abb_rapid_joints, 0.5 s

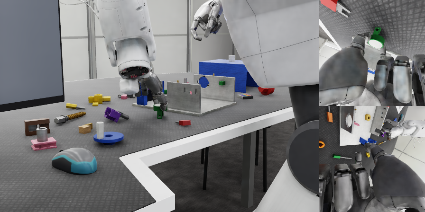R joints 127 -59 -46 94 -42 24 -9, 450 -213 218, -33 49 -81, -90 11 43, 21, tips -50 -82 194, -47 -109 194, -28 -79 94, -8 -80 88, 11 -86 81. L joints 108 -47 -66 103 -87 -35 -3, 337 141 32, -14 -32 -94, 91 -40 0, 37, tips -51 76 191, -51 126 193, -26 85 90, -5 87 85, 13 92 75. Camera -397 926 251, 67 -72 -20, -73 -68 0
T_ROB_R: MoveAbsJ [126.8,-58.6,-45.8,94.2,-42.0,24.0,-9.1], vmax, fine, tool0;
T_ROB_R: g_MoveTo 20.6;
T_ROB_R: Set_thumb [-49.8,-81.7,194.4];
T_ROB_R: Set_index [-47.1,-108.7,193.9];
T_ROB_R: Set_middle [-28.1,-78.7,94.3];
T_ROB_R: Set_ring [-7.5,-80.3,88.3];
T_ROB_R: Set_little [11.3,-86.3,80.9];
T_ROB_L: MoveAbsJ [108.0,-46.9,-65.9,103.4,-86.5,-34.6,-3.5], vmax, fine, tool0;
T_ROB_L: g_MoveTo 37.2;
T_ROB_L: Set_thumb [-50.9,76.3,191.4];
T_ROB_L: Set_index [-51.1,125.8,192.9];
T_ROB_L: Set_middle [-26.5,84.6,90.3];
T_ROB_L: Set_ring [-5.0,87.1,84.7];
T_ROB_L: Set_little [12.7,92.3,75.1];

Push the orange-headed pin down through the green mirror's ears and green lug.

T_ROB_R: MoveAbsJ [125.6,-62.4,-47.4,102.4,-40.8,11.2,-19.0], vmax, fine, tool0;
T_ROB_R: g_MoveTo 23.0;
T_ROB_R: Set_middle [-28.1,-78.7,94.4];
T_ROB_L: g_MoveTo 24.1;
T_ROB_L: Set_thumb [-51.1,75.8,191.6];
T_ROB_L: Set_index [-51.1,125.7,192.9];
